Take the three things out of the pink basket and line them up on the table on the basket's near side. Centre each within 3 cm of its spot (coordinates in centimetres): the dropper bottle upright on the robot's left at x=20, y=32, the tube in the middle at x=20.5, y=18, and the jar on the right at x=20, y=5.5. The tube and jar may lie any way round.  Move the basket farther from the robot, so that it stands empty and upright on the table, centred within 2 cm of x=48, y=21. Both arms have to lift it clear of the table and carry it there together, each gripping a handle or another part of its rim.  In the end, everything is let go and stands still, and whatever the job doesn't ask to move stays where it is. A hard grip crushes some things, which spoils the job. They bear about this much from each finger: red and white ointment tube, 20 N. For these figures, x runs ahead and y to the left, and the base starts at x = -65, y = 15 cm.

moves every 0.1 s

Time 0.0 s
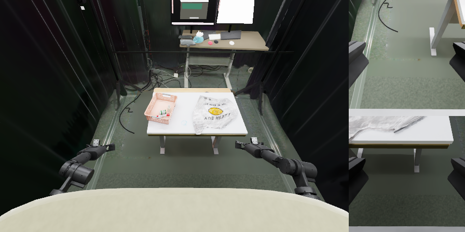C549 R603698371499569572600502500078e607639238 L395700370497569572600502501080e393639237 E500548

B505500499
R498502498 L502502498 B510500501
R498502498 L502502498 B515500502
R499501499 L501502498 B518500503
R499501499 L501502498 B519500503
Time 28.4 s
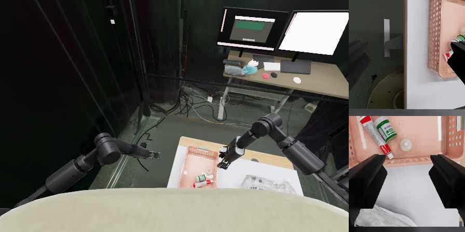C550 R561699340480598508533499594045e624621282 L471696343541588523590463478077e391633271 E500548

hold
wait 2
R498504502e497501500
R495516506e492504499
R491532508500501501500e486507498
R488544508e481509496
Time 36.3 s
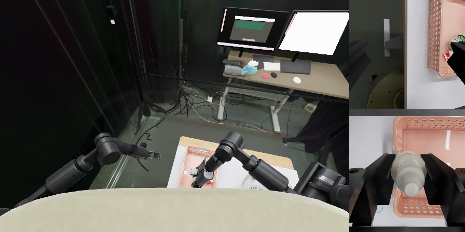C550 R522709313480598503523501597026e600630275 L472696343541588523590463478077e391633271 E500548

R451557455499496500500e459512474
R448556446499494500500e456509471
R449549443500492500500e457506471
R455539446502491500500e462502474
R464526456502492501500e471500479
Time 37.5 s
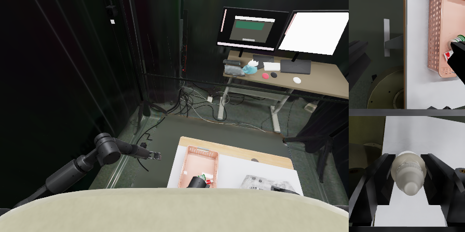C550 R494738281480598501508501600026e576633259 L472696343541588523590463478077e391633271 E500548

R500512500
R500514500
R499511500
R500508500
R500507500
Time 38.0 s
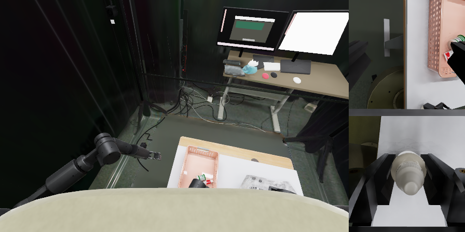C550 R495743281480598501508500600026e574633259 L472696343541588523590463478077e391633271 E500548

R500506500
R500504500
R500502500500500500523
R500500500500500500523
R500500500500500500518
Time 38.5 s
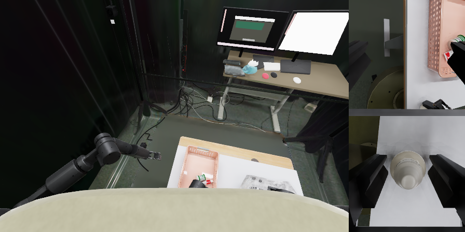C550 R494745281480598501508500600045e574633259 L472696343541588523590463478077e391633271 E500548

R500500500500500500505
hold
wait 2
R501493500
R502486500
R503477500
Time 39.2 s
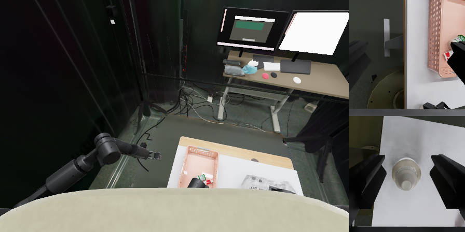C550 R493739282478598502508500600047e575633259 L472696343541588523590463478077e391633271 E500548

R503469500
R504467500
R504467499
R505466499500500500529
R505464500500500500529
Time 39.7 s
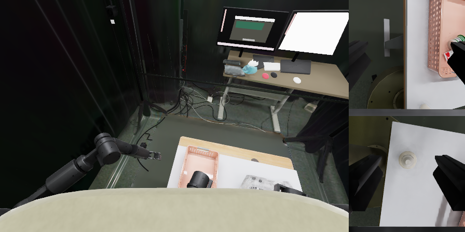C550 R495722281478598501508500600062e582634260 L472696343541588523590463478077e391633271 E500548

R516465516501508499522
R526467531501516499506
R532469537501518499500
R532469537501518499500
R518482522501510499500
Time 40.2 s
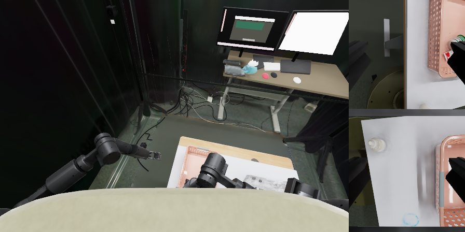C550 R508705296482598508534498594075e588634264 L472696343541588523590463478077e391633271 E500548

R505495506
hold
hold
R501504506500504500500e500500500
R506513522500513500500e499500500
R514524540501525499500e497500500
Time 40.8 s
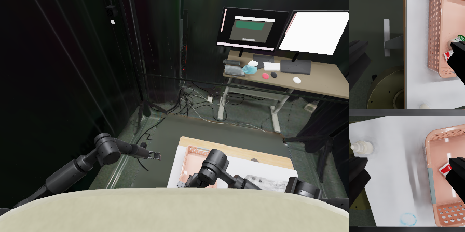C550 R511709304484598511548498588075e588634265 L472696343541588523590463478077e391633271 E500548

R524534551502534498500e495500500
R534541554502537498500e494500499
R542544550502538498500e494500499
R546543541502536498500e494500500
R543538529502530498500e495499500
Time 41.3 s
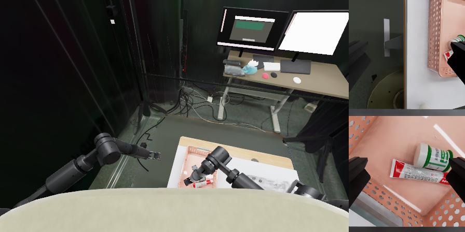C550 R532730329499598521592493538075e586634265 L472696343541588523590463478077e391633271 E500548

R535530518502523498500e496499501
R521518509501514499500e497500500
R507507503500505500500e499500500
hold
hold
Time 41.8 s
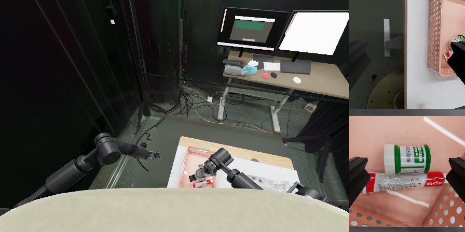C550 R540737332504597522597491522075e585633266 L472696343541588523590463478077e391633271 E500548

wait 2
R499505502
R499511504
R499513504
R499508504
R499508503
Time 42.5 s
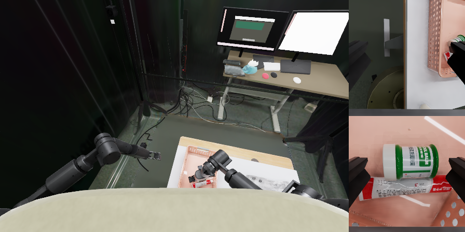C550 R539742332504598521597491522075e582632267 L472696343541588523590463478077e391633271 E500548

R500511503
R500511502
R500509503
R500506502
R500504502
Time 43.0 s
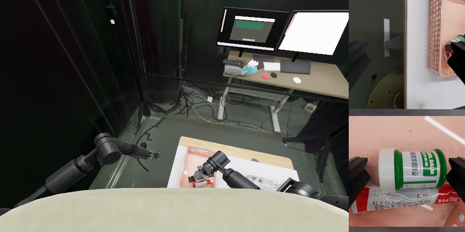C550 R539747334504598521597491522075e580631269 L472696343541588523590463478077e391633271 E500548

R500502501501500500474
R500500500500500500474
R500500500500500500480
R500500500500500500495
R500500500500499500495
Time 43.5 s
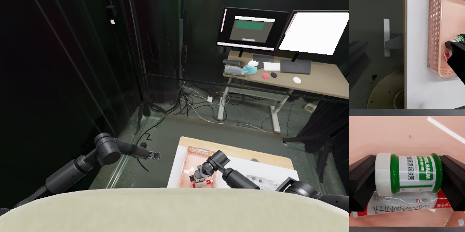C550 R539747335504597522597491522055e580631270 L472696343541588523590463478077e391633271 E500548

R500500500500500500495
R500497500500500500505
R500493500
R501486500
R500480500
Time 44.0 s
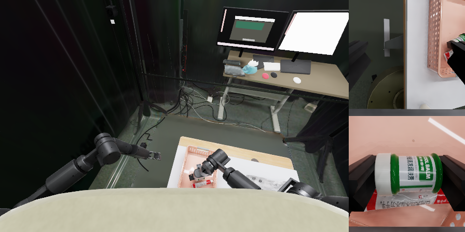C550 R537742335503597523597492522055e581631269 L472696343541588523590463478077e391633271 E500548

R500471500
R500465499e515502501
R501459499e515501503
R501455499
R504462485500495500500
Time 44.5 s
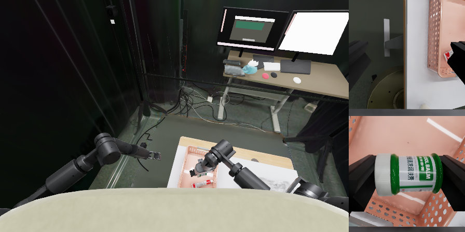C550 R537721334502597523597492523055e589633267 L471696343541588523590463478077e391633271 E500548

R508472470500491500500
R511477463500490499500
R510476463500489499500
R510475463500489500500
R510475463500490500500
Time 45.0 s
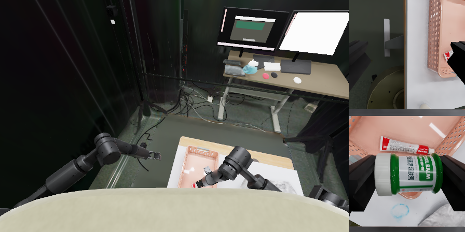C550 R542707316498597524591492541055e602636261 L472696343541588523590463478077e391633271 E500548

R511476463499490500500
R510476464499489500500
R506486479500493500500
R502497494e507498504
Re503498506
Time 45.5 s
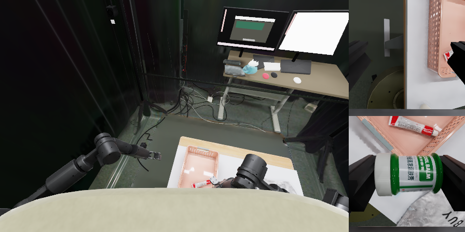C550 R545701304496597522586492551055e610636258 L472696343541588523590463478077e391633271 E500548

hold
hold
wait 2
R501504498e501500499
R502514494500497499500e505501494
R503527488501493499500e510501488
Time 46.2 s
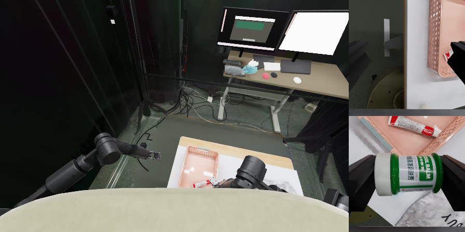C550 R546704303496597523584491554055e613636257 L472696343541588523590463478077e391633271 E500548

R505538481501490499500e517501482
R508545473500488498500e520500478
R510549465500486499500e522498476
R511550458500485499500e524496475
R513548452500484500500e523495476
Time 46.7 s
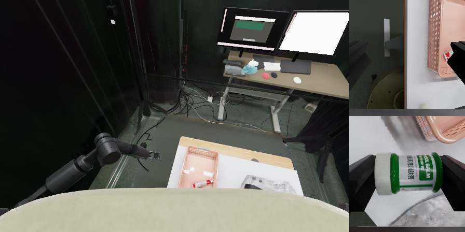C550 R550728287492597523568489572055e623635246 L472696343541588523590463478077e391633271 E500548

R512541451499485501500e522494478
R512533453498487501500e518494481
R509524462499489501500e513495486
R507514476499493500500e508497492
R503505491e503499497
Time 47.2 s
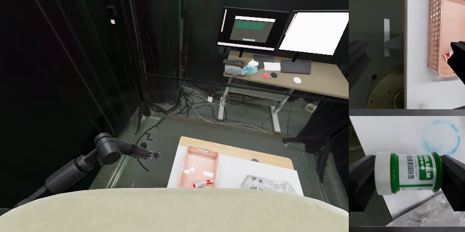C550 R555742268487597518553491584055e631633238 L472696343541588523590463478077e391633271 E500548

hold
hold
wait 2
R500506500
R500512499
R500510499
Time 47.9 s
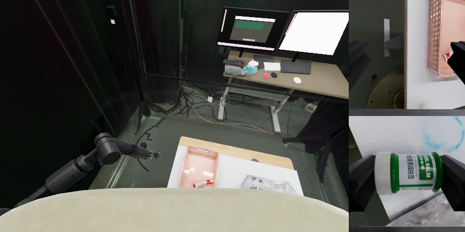C550 R556745268488598518553491584055e630633238 L472696343541588523590463478077e391633271 E500548

R499506500
R500506501
R500506500
R500504500
R500501500500500500519
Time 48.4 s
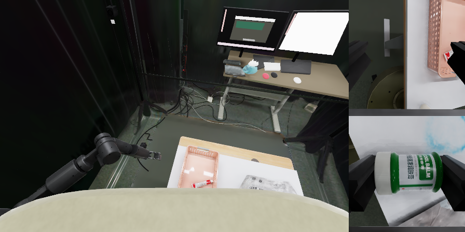C550 R556748268488598518553491584056e629633237 L472696343541588523590463478077e391633271 E500548

R500500500500500500519
R500500500500501500515
R500500500500501500505
hold
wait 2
R500493500
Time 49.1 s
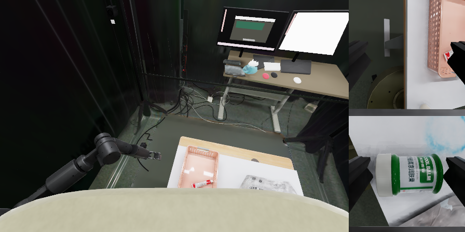C550 R556747268487597519553491584072e630633237 L472696343541588523590463478077e391633271 E500548

R501486499
R502478498
R503473497
R503465496500500500477
R503459495500500500477
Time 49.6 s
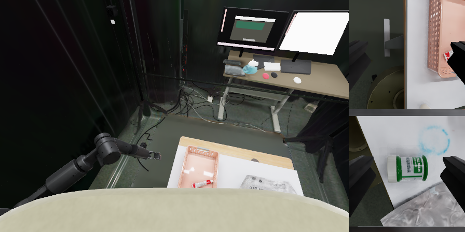C550 R555732267487597519554491584057e634631238 L472696343541588523590463478077e391633271 E500548

R504457495500500500483
R504458496
R502476497500500500505e507496511
R501494499e503498509
hold
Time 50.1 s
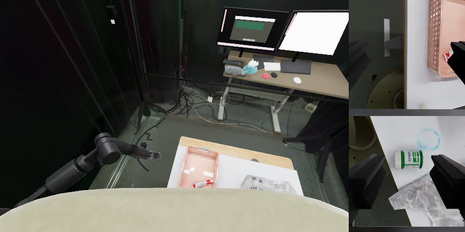C550 R556719265486597519554492584047e637629240 L472696343541588523590463478077e391633271 E500548

hold
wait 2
R500501502500498500500e499500502
R500504510501495498500e496502507
R499508520501492496500e490504514
R497510530501489495500e486505521
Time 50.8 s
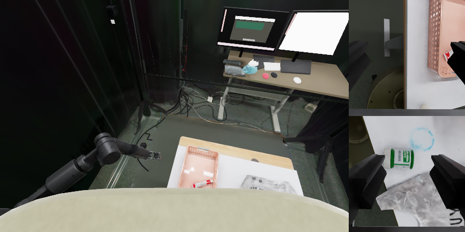C550 R557722270490598518544488589047e635630244 L472696343541588523590463478077e391633271 E500548

R495510538501487494500e482505528
R493509545501485493500e479504533
R491506549501483494500e477502536
R489502552500482494500e477499538
R487498553499482494500e474496540
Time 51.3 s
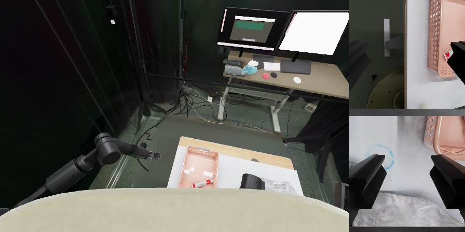C550 R553726294496599516512484598047e624631262 L472696343541588523590463478077e391633271 E500548

R484493551499482496500e474493540
R483490548499483497500e476490537
R483487544499484497500e476489534
R483485538499486498500e479488530
R485486530499489499500e483488525
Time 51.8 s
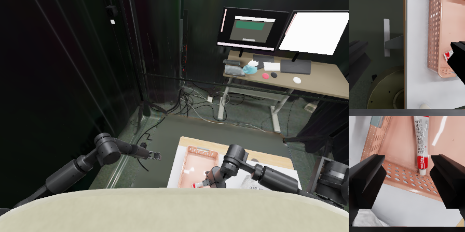C550 R545720316497599513481487597047e613626279 L472696343541588523590463478077e391633271 E500548

R488489522499492500500e487491518
R493493513499495500500e492495510
R497497505e496498504
hold
hold
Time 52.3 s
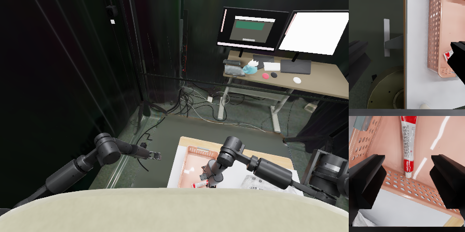C550 R543718321497599512475488596047e609624283 L472696343541588523590463478077e391633271 E500548

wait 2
R499506502e498501499
R497523506e491504496
R497540509e485506494
R500549507e482507492
R502546503e483507492
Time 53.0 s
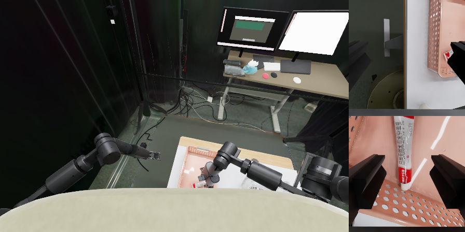C550 R543735325497599512475488596047e604626281 L472696343541588523590463478077e391633271 E500548

R502531499e488504494
R500512499e495502498
R499502500
hold
hold
